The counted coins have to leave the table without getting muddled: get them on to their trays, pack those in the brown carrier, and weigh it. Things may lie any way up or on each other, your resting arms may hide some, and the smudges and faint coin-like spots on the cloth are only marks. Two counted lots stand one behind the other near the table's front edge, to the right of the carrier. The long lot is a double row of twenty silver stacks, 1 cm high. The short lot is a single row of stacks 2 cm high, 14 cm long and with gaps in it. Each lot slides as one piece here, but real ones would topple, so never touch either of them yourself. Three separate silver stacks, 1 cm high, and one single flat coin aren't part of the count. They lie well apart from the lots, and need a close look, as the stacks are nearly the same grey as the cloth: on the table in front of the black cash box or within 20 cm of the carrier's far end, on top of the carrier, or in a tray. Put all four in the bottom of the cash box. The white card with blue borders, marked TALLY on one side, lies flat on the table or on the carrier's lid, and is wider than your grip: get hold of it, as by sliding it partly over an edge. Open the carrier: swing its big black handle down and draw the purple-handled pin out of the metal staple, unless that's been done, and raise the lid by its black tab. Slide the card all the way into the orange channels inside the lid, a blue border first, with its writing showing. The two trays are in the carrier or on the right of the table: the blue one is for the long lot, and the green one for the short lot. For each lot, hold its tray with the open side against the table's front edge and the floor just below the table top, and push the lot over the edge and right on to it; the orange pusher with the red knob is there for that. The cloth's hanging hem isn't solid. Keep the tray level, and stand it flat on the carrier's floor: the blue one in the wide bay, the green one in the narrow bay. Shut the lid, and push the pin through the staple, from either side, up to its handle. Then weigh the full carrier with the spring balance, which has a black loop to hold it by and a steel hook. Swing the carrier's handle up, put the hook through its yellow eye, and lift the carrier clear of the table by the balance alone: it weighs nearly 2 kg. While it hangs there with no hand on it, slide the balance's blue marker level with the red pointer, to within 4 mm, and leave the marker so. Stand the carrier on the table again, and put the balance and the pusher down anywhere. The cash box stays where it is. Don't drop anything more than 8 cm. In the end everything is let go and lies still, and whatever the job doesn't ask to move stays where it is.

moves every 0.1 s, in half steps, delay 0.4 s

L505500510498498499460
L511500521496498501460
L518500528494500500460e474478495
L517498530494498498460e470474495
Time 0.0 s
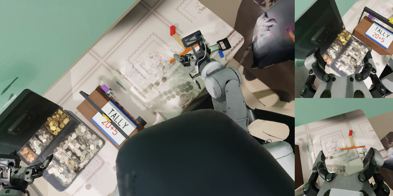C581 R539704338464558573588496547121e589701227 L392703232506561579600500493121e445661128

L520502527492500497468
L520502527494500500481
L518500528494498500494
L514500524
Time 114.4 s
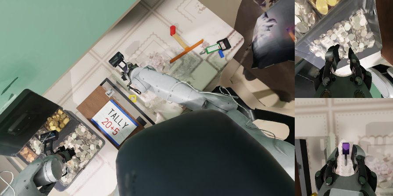C581 R469758330456581540568501573040e564688270 L409744228497598522594495533024e393622166

R501474498 L502500501502496494500
R500482487496500499500 L504500501505498493500
R502488477492498499500 L504500501505498493500
R499488474492498499500 L504500499503498492500
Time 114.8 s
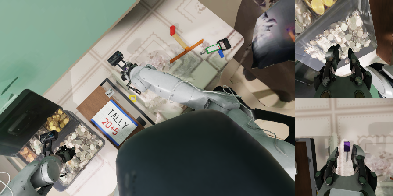C581 R469752328456581539568501573040e566687271 L410744229503597524593489534023e393621166

R501490475492500499500 L506500500503498492500
R500492470492500499500 L504500499503496492500
R503492469492498499500 L504502499503496492500
R502492471492498499500 L504502499503498492500
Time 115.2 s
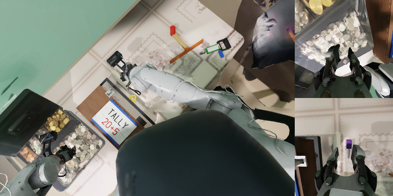C581 R469749325456583536567504574040e568687271 L412743230508596527592482535023e393620166

R501494473492500499500 L504502499503498492500
R501494473492500499500 L504500499503498492500
R500494470492498499500 L505500498503498492500
R500494470492498499500 L504500499505498493500
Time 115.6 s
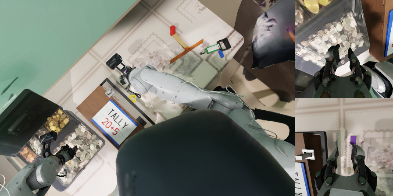C581 R469747320457585530567508574040e569687271 L414743230513594530590476536023e393620166

R502494471490500498500 L504502499503496492500
R503494469490500498500 L505502498503496492500
R500492470491500501500e500510487 L507502498503498492500
R501492468491498501500e500510487 L507502498503498492500
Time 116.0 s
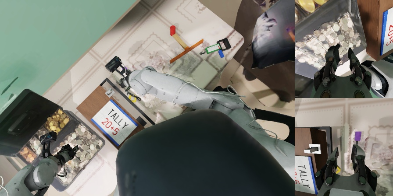C581 R469745314457586525566511574040e570688271 L415743231518593533588470535023e393619165

R498494470492498499500 L504502499503498492500
R496492469492498499500 L506502500503498491500
R496492469492500499500 L508502501503496491500
R497492467489500500500 L508502501503496492500
